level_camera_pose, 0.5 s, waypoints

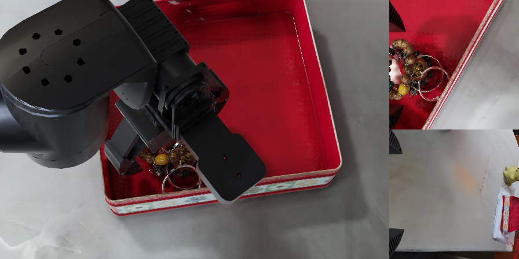R 449 544 228, -28 58 77, 93 -2 36, 94. L -30 700 221, 0 100 1, -80 0 -60, 94. Camera 718, 0 95 32, 100 0 0
R612636307472558577593498536094 L492675305500600501420500440094

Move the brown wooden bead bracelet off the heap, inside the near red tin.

L492676305500600500420500440065
